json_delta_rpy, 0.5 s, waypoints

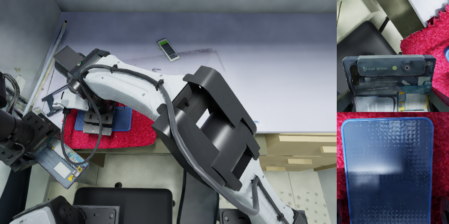R 274 199 33, 0 27 -96, 100 0 0, 96. L 167 304 90, -1 0 -100, 82 -58 -1, 70. Camera 55 -3 569, 41 2 -91, 2 -100 -1

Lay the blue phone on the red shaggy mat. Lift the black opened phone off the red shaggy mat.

{"right": {"position": {"x": -0.1, "y": -2.9, "z": -1.2}, "rotation": {"roll": -0.6, "pitch": 0.3, "yaw": 0.0}, "grip": 0.99}, "left": {"position": {"x": 0.1, "y": 0.1, "z": 0.0}, "rotation": {"roll": 0.1, "pitch": 0.1, "yaw": -0.1}, "grip": 0.59}}
